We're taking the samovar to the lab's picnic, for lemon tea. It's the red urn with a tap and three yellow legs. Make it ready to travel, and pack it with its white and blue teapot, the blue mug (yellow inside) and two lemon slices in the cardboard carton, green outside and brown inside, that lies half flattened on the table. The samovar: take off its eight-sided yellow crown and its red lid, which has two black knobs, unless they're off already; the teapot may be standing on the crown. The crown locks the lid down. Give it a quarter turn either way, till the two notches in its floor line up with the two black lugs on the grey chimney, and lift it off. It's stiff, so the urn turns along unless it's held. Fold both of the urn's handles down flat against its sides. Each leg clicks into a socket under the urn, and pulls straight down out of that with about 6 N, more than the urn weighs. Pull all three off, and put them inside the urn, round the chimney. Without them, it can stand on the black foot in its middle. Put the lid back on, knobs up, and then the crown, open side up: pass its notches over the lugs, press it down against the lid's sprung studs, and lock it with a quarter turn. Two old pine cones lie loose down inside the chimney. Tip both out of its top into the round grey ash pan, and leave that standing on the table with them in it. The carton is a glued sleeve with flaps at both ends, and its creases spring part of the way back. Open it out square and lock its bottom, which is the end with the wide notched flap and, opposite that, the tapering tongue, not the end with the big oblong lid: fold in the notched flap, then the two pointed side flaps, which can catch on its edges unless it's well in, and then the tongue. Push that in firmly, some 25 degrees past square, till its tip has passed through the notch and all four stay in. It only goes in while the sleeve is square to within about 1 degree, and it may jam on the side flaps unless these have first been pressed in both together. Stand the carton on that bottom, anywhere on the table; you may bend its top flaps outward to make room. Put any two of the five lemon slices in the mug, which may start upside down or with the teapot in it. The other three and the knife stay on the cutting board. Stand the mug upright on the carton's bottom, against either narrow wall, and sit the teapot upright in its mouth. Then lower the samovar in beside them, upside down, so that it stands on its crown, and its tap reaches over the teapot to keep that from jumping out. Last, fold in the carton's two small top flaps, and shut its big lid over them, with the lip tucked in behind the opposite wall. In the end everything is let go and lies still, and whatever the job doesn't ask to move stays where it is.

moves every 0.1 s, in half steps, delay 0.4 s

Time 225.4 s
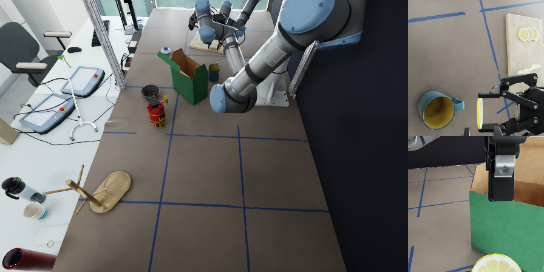C555 R517699567470550419406500534058 L513680558517587547530450581030

hold
L504516508
L507532518
L513560531
L518584545
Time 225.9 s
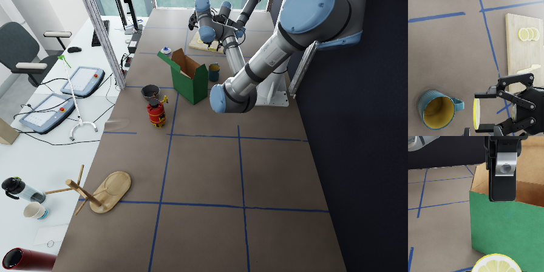C555 R516699566471550418406500534058 L513680558517587547530450581030

L518584545
L518578541
L515564533
L513552527
L509536520
L506524512
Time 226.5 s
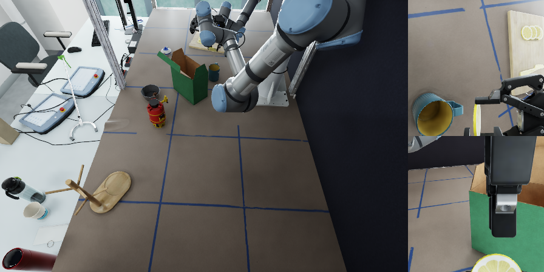C555 R516699566471550418406500534058 L515688562517587547530450581030

L504514508
L504508504
L502504502498500498470
L502502502498500498470
L502502500498500498470
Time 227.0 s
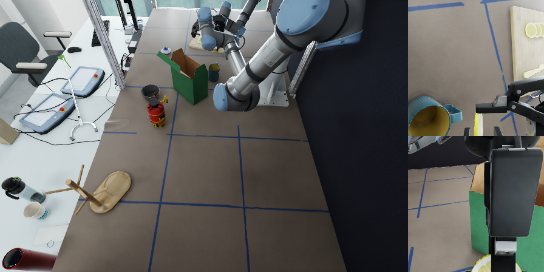C555 R517699566471550418406500534058 L516696566517587547530450581030

hold
L502500500500500500482
L502496502
L502496502
L502496502
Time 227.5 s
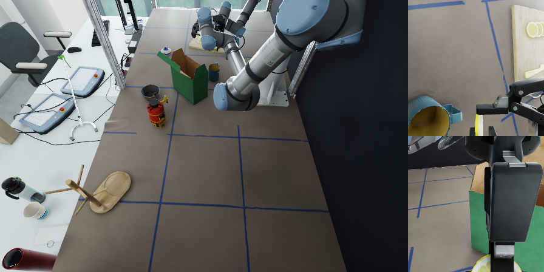C555 R517699566471550418406500534058 L516697566517587546530451582011

L502496502
L502496502
L502496502
L502496502
L502496502
L502496502
L502496502
L502496502
L502496502
L502496502
L502496502
L502496502
R500498498500500500517 L502496502
R500498498500500500517 L502496502
R500498498500500500517 L502496502
R500498498500500500517 L502496502
R500498498500500500517 L502496502
